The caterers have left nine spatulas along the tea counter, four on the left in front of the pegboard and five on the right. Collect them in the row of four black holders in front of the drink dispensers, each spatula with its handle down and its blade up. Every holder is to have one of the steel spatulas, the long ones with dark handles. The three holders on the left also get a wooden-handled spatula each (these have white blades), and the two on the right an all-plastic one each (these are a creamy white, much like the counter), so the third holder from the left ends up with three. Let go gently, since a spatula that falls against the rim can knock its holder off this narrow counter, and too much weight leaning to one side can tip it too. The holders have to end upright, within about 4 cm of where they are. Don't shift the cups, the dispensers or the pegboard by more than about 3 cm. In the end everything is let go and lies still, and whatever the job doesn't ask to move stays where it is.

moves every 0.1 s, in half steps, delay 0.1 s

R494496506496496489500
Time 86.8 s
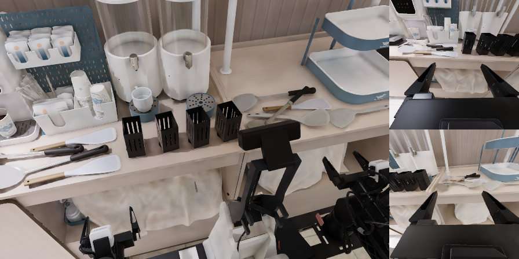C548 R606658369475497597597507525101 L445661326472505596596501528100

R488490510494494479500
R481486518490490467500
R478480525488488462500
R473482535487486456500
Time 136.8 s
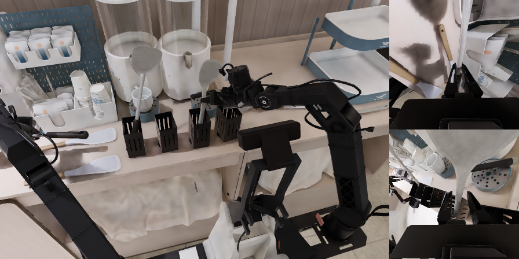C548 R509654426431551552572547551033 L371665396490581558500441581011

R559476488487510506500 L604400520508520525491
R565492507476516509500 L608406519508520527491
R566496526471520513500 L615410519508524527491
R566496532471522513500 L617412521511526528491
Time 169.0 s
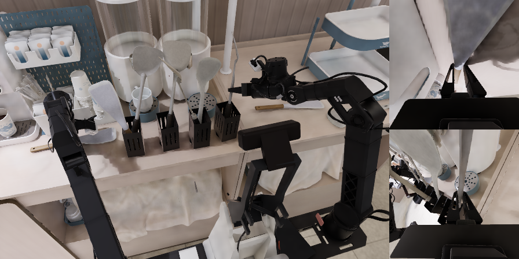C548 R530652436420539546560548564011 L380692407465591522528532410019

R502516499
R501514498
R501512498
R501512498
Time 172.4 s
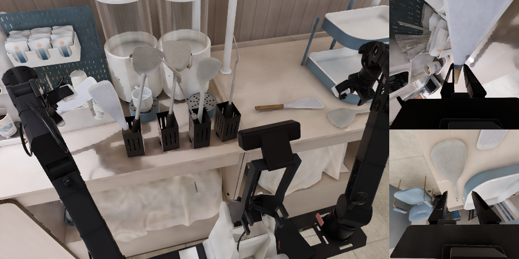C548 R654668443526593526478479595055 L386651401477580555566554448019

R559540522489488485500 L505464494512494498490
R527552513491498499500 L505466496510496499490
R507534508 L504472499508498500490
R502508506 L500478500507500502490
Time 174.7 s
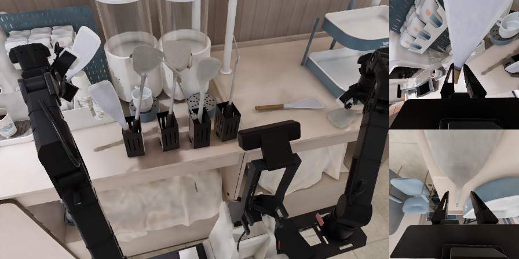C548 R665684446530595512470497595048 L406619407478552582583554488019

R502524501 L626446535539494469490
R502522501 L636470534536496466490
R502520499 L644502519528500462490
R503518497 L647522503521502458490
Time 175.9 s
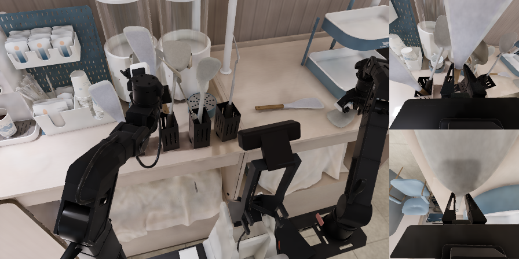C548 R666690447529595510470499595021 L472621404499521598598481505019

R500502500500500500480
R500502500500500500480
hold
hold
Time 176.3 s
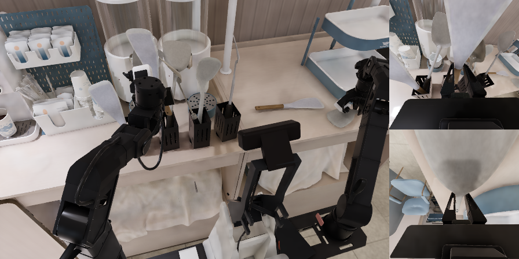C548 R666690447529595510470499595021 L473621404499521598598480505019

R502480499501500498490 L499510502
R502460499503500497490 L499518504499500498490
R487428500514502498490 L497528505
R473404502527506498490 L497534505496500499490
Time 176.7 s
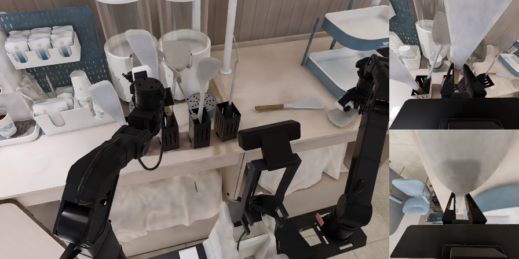C548 R665687446529595510470499595021 L472622404499520598598479505019

R432396496530514510490 L499538504
R394406488526520523490 L500538506497502497490
R376420484521520529490 L499540504
R375428482519520530490 L499544502497500497490
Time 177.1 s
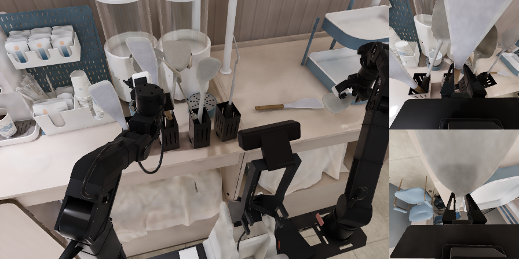C548 R651669445522595525484479596021 L472627404500521598597478505019

R375428480519518530490 L501548502495500497490
R375430480520518532490 L502550501495502497490
R374430478518518532490 L501552502496502495490
R374432478516518533490 L499552502496502495490
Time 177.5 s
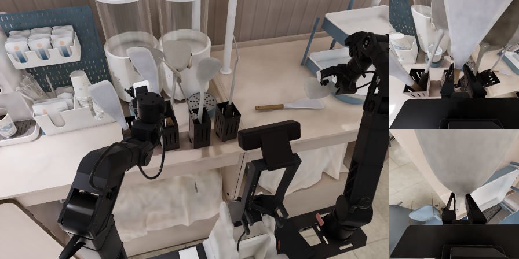C548 R627657442504594535506465594021 L472635405500523597597475505019

R372432476516516533490 L499552502
R372432476516516533490 L499550502495500497490
R373430476517516535490 L500546500496500495490
R372432476517516537490 L500542500496502495490
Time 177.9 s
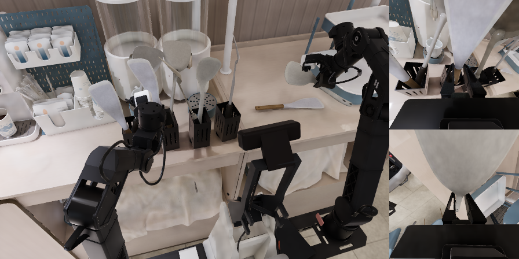C548 R602645437488589544530461587021 L472644405501524597596472506019

R373430476517514537490 L500540500
R372430472517514537490 L499540502497500497490
R372430472515514537490 L499536502
R372428470516512539490 L498534501495502497490
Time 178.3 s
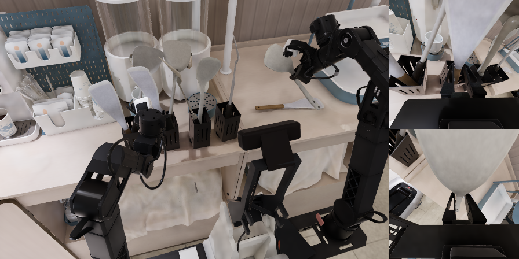C548 R577632433473579555552464578021 L471650405502525597595470506019

R374428471517512541490 L500530500
R374426470517514541490 L498528501497500497490
R374426465517514543490 L501524502
R372428466518512545490 L498526501
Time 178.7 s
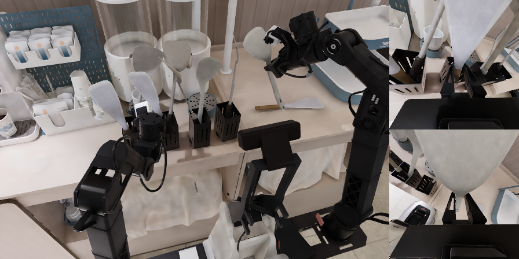C548 R553620428461564566570474566021 L471654405503527596594468506019

R388440467514510540490 L498522501
R399448470513508536490 L498520501498500499490
R420460476509508531490 L498516501
R435466478508506525490 L498514501
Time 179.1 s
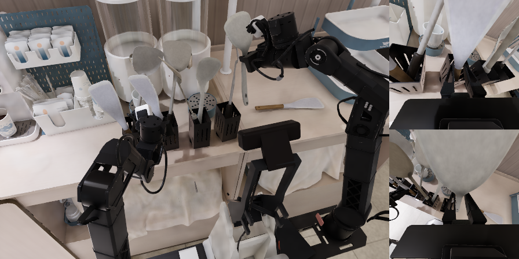C548 R535610423454547575580487558021 L471657405504527596594467506019

R464478486505502515490 L498512501
R485486492502500508490 L498510501
R499490498 L498508501
R501490498 L498506501
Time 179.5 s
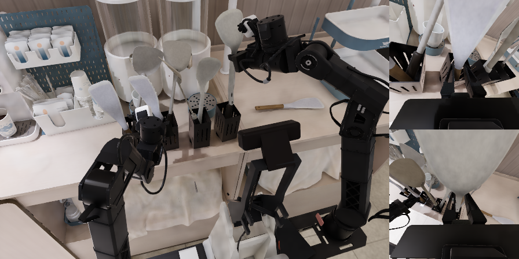C548 R526607421451541577583494556021 L471658406504527596594467506019

R501492498 L498506499
R500494500 L500506500
R499496498
R499496498
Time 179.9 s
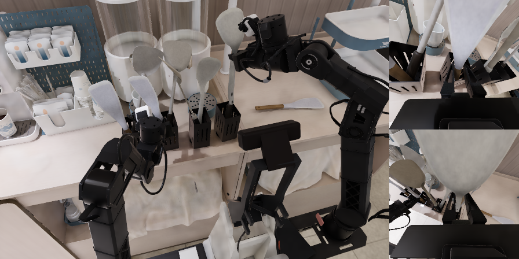C548 R526606421451540577583494556021 L471658406504527596594466506019

hold
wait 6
R498512501 L499502498500500500514
R496524501 L499500498500500500507
R494544500499500496490 L500500500500500500515
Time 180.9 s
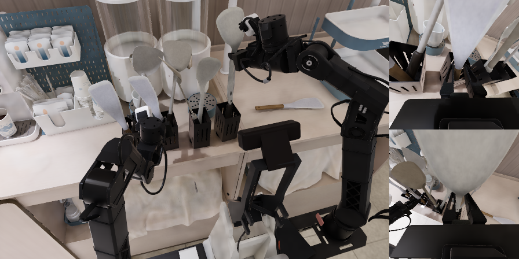C548 R526606421450539578583495555021 L471659406504527596594467506024

R494556500498500492490 L500496500500502500509
R493566498496500489490 L498494488500502500506
R493570496496500487490 L499490475
R488576495495500483490 L500486465
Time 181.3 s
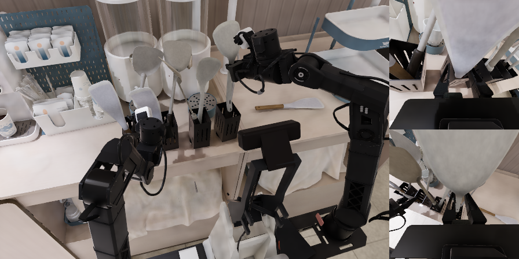C548 R525616421453542578583492555021 L471659404504528596594467506036

R487580498494500481490 L500484460
R485578498495500483490 L498484453500500500506
R485578500495500483490 L496482447502500499506
R487572498495500483490 L491482444501500498508
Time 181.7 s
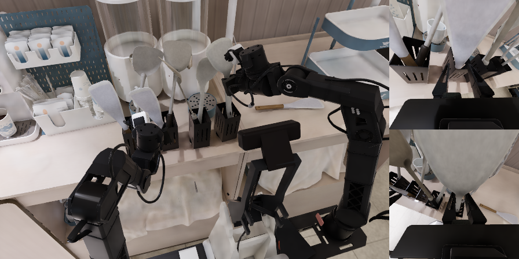C548 R523629420458548577583486554021 L470657396504528596594467506040

R487568500495500483490 L484482442499500498506
R487556500496500487490 L481484445500500500507
R490548501496500489490 L480484450502500499505
R492542500497500490490 L480492456
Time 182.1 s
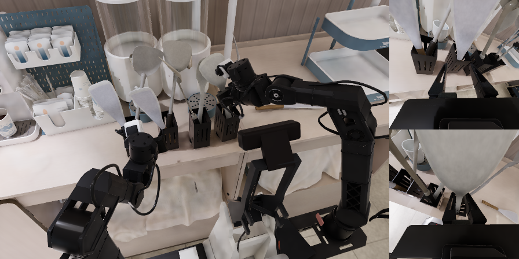C548 R521640420463554575582480554021 L467654386504528596594467506049

R492538500497500490490 L481494460
R494536500497500490490 L486494467
R494536500497500490490 L489494470
R498532501496500493490 L493496483
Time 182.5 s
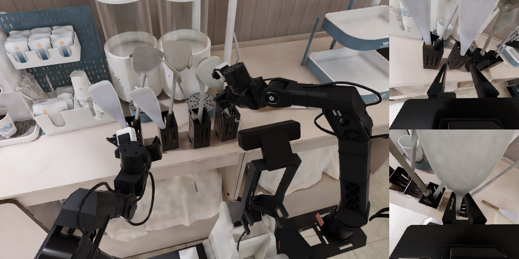C548 R520642420465554576582478553021 L464653379503528596594467506050

R499528498496498493490 L498498492
R502526499496500493490
R502526499496500493490
R502526499496498493490
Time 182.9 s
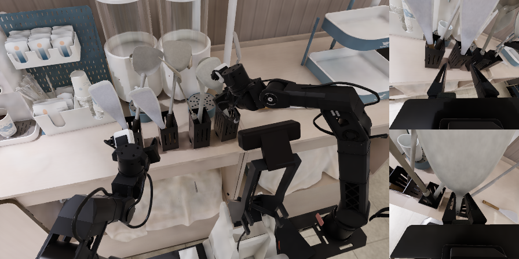C548 R519643420465554576582478553021 L463652378503527596594467506050

R502524499496498493490
R502522499496500495490
R502514499
R502510499
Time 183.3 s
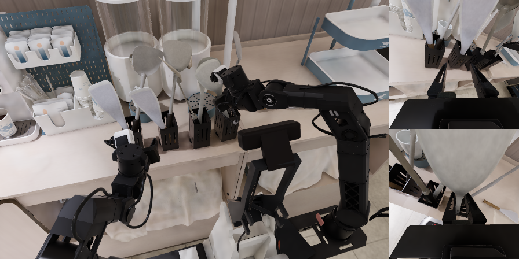C548 R519645420465555576581477554021 L464652377504528596594467506050

R502510499
R502510499
R502510499499500496514
R502508499499500496507
R500508500
R497482503504500505500
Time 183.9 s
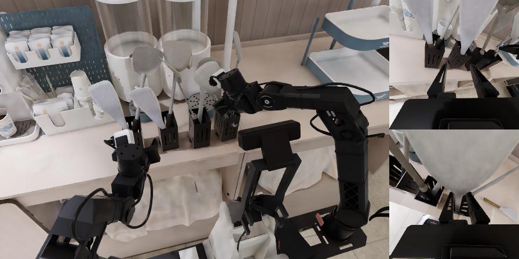C548 R520649419468559574580475555029 L464652377504528596594467506050

R499476502504500507500
R499480502504500505500
R499490502501500504510
R499494502501500502510
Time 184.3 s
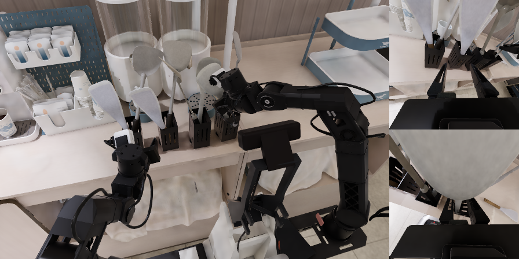C548 R519648420467558575580476554030 L464652377504528596594467506050

R500496500500500500506
hold
hold
hold
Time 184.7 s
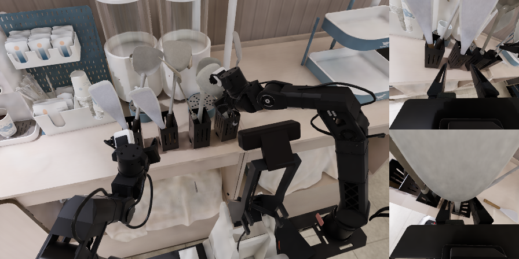C548 R519647420467557575581476554037 L464652377504528596594467506050

R508486479
R516470457
R533462458496508507500
R547466469491518513500
R561486502486530517500
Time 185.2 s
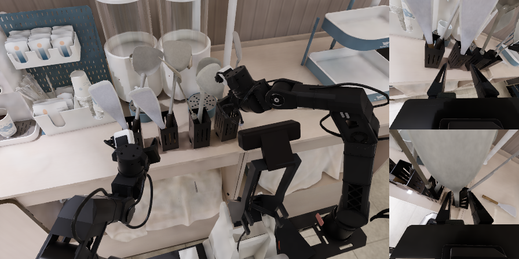C548 R524641414468558575583480551037 L464652377504528596594467506050

R564498524481538520500
R569506542479542521500
R566510545480542523500
R565516547480542523500
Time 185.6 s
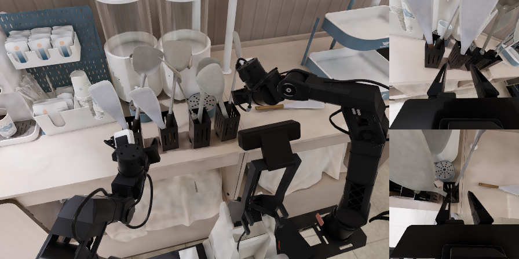C548 R537641418478563574596499528037 L464652377504528596594467506050

R565520547479542521500
R566522551479544521505
R568522550480544523505
R568524550480542523505
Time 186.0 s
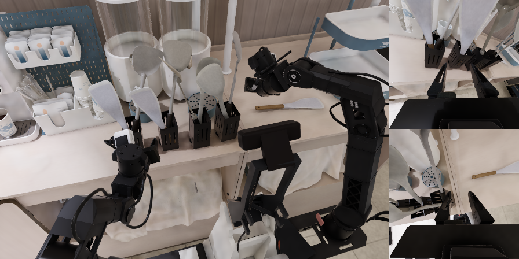C548 R550644427489571569598518497040 L464652377504528596594467506050

R568524550482542522500
R570528550482544522500
R570532550480544523500
R570534550480544523500
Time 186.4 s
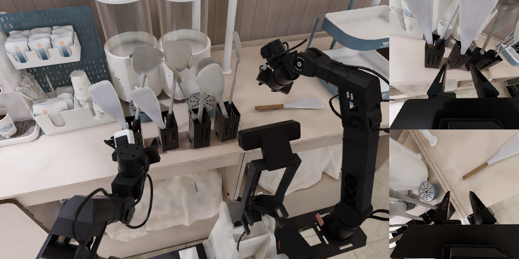C548 R563648437496579562588532465043 L464652377504528596594467506050

R570534550482544522500
R570536545482544524506
R570540544482544524506
R570544544482544524500
